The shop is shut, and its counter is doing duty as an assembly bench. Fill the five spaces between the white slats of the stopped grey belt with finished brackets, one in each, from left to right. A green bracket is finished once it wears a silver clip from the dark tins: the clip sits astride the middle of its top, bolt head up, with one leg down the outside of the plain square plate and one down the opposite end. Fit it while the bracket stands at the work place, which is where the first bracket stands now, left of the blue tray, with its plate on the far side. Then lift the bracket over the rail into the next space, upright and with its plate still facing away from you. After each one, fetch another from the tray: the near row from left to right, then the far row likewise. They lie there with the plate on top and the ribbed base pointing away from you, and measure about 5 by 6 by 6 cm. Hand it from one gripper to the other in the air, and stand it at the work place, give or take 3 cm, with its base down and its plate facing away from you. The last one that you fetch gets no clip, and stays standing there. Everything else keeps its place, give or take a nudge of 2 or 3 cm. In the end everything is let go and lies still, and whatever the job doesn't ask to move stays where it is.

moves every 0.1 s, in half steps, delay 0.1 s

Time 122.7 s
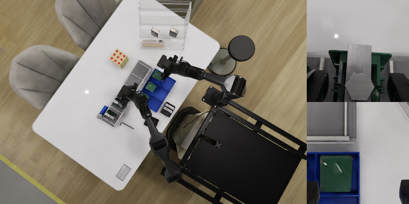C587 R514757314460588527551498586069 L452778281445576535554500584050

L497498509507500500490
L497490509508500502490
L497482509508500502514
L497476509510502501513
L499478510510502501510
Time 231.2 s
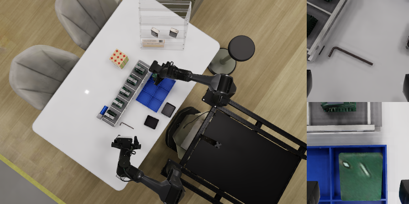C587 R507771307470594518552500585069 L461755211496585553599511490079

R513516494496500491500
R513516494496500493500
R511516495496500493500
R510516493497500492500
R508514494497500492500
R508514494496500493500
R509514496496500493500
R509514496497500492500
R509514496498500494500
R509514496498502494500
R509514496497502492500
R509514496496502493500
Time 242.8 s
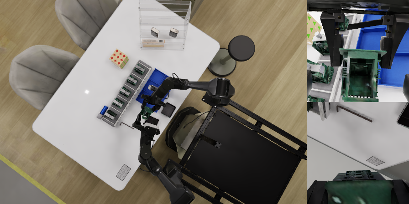C587 R489754251447559439584543468050 L491742241503556582584543467079

R506478477486494500490 L505514516
R506478477486494500490 L506504506
R505478475486496500490 L506496498501502504460
R505478475487496502490 L507496496501502504460
R505478478486496500490 L507496496501502504470
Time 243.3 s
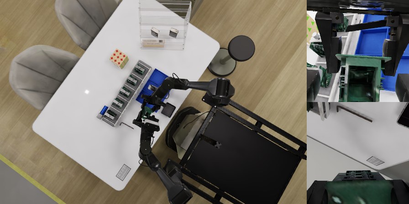C587 R489754251446559440584543467050 L491744244503557582584543467058

R507480474486494500490 L504494495501502504486
R507480474486494500490 L504494495501502504486
R508482473486494500490 L506494494501502504486
R507480474486494500521 L506494494
R508480473486492500521 L504494495
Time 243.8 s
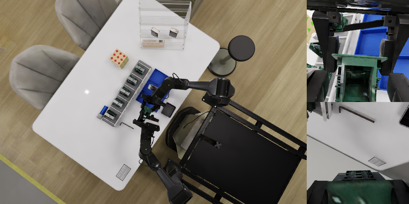C587 R489753251446559440584544467052 L491744244503557582584543467050

R508482473486492500514 L506494494
R508480473486494500500 L506494494
R508480473486494500500 L506496494
R507482474486494500500 L507496493
R507482474486494500500 L507496493
R523470492484492498500 L507496493
R540460510486492497500 L507496493
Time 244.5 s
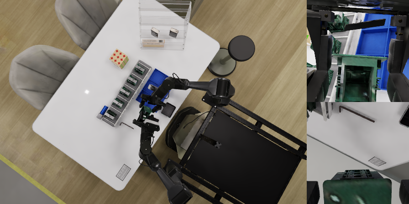C587 R489753251446559440584544467069 L491744244503556582584544468050

R550452529494486499500 L503502491497496499490
R555454543504482499500 L500510488495488496490
R546478544516474499500 L490518488492476491490
R535496539524470501500 L484522487491468489490
R529508533529468500500 L478526488491462487490
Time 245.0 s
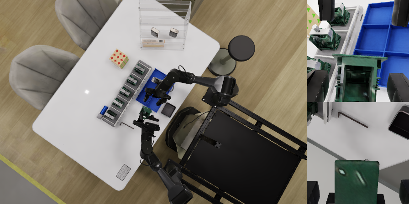C587 R496748262450564442586547477069 L490747244498559581588539473050

R526514533531468499500 L473526489491460487490
R526516536529468497500 L471526488491458489490
R524520537529470497500 L469526489491458489490
R525520538531470499500 L466526492491458489490
R525518538532470498500 L464524493492458491490
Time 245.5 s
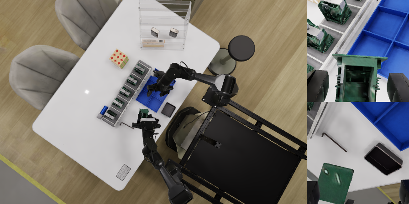C587 R501750272459579454586550508069 L487753242485566574596526497050

R524516539533470500500 L461520495493458493490
R524514539533472500500 L460512498497458495490
R525514541535472499500 L460510498495460496490
R524512544535470499500 L460508498495460496490
R521512546535472499500 L460508498495462496490
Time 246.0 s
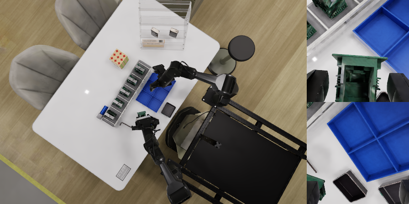C587 R505754283465589472582544536069 L483761240474575561596513525050

R520514549536472500500 L460508498495462496490
R519516550538474499500 L460506498493464497490
R520518552539474501500 L461506499494464499490
R521522553539474498500 L462504496494466499490
R521524553539474498500 L462504496494466499490
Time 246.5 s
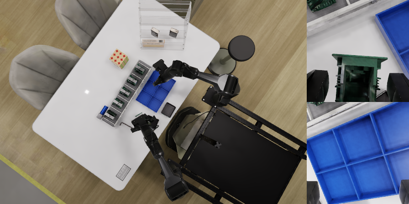C587 R509756294467594492572531562069 L479767238468583546585504552050

R519524554539474498500 L463500498494472502490
R518522553538476499500 L466496499494480506490
R514518539528482498500 L471488500497490509490
R512514533522484497500 L474482500499498513490
R510514529519486497500 L477478501499504517490
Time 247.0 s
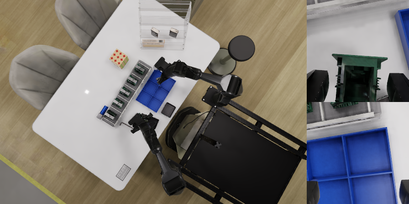C587 R512759304466593510561514578069 L476771237467588535573500568050

R509514528518488498500 L477478501499506517490
R508514523516490499500 L477478501499506517490
R505512518513492498500 L477478501499506517490
R505512518512492497500 L477478501499506517490
R505512518512492497500 L477478501499506517490
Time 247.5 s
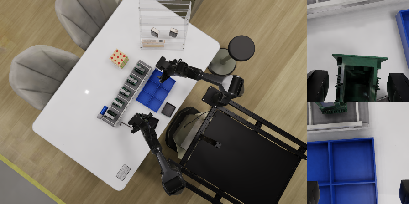C587 R514760309464592518555505583069 L476771237467588535572500569050

R506512520513492498500 L477478501499508517490
R507512517512492500500 L477478501499508517490
R504510514508494497500 L479480502499506517490
R501508509 L481480500500506514490
R501508504 L481480500500506514490
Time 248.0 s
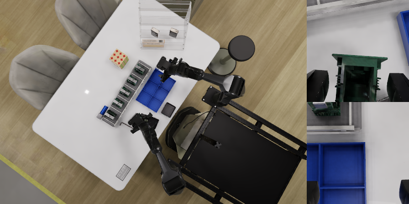C587 R515760311463590522551500586069 L476771237466587535573501569050

R501508504 L482480502500506514490
R501508504 L482480502500506514490
R501508504 L482480502500506514490
R499508503 L482480502500506514490
R501508504 L482482502500506514490
R499508503 L484482501500506514490
R499508503 L484482501500506514490
R499508503 L484482501500506514490
R499508503 L484482501500506514490
R499508503 L484482501500506514490
R499508503 L480486506502498513490
R499506503 L478490510502492513490
R500506500 L472496516502480513490
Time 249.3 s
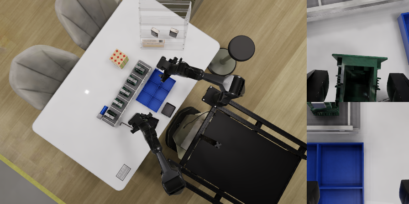C587 R515761312464590523551499586069 L476771237465587534571501570050

L468500521502474513490
L465502523500468512490
L464500521499466513490
L466506518499470513490
L467510512500474514490
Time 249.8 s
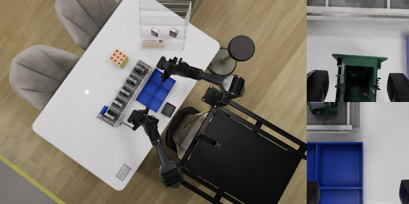C587 R515761312464590523551498586069 L473775242458587526553501585050

L473522506500486514490
L478530503498498516490
L479524502498506516490
L483520499497508514490
L483512497497508514490
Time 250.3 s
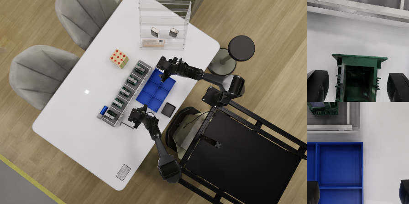C587 R515761312464591523551498586069 L471783244455586522543500590050

L484510494496508512490
L486510493494508513490
L486508493493508512490
L487508494495508511515
L486508493495510511515
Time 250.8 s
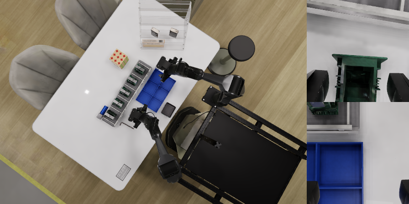C587 R515761312464591523551498586069 L471784245453585523543500590051

L487508492494508509510
L485494491493508512500
L485486491494508513500
L482486490494508513500
L491466482494506513500
L502446474493506512500
L512428468493506512500
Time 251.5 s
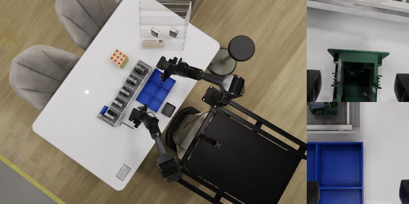C587 R515761312464591523551498586069 L472786244454586523543499590063

L518418466493506512500
L515412461494506513526
L509410456493506514526
L483408442493504514514
L462406432492502513500
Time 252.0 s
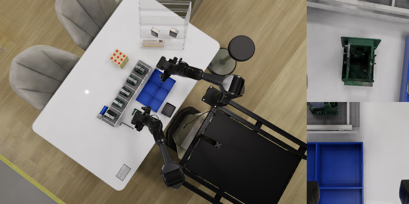C587 R515761312464591523551498586069 L477772240454586523543499590088

L455418439492502513500
L454428444493502514500
L466450463494504513500
L475466476494504513500
L477476484494504513500
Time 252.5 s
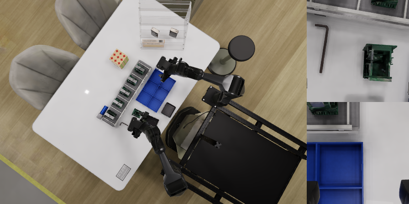C587 R515761312464591523551498586069 L474761232455586522543499590089

L478480485494502513500
L477480487495502515500
L477480487495502515500
L478478488495502515500
L477478487495504515500
L477478487495504515500
L477480487495504515500
L478480488495502515500
L478480488495502515500
L478480488494502513500
L477480487494502513500
L475480488495504515500
L478482488495504515500
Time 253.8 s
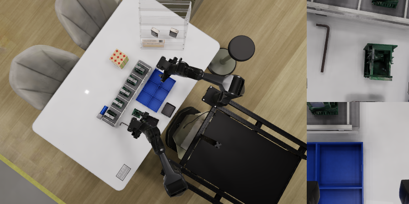C587 R515761312464591523551498586069 L474760232455586522543499590089

L478482488495504515500
L478482488495502515500
L478482488495504515500
L478482488494504513500
L477482487494504513500
L478482488495504515500
L477482487495502515500
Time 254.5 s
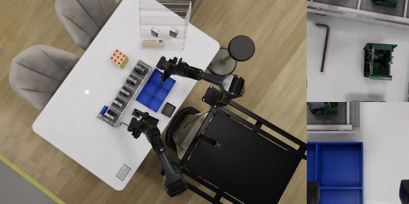C587 R515761312464591523551498586069 L474761232455587522543499590089

done
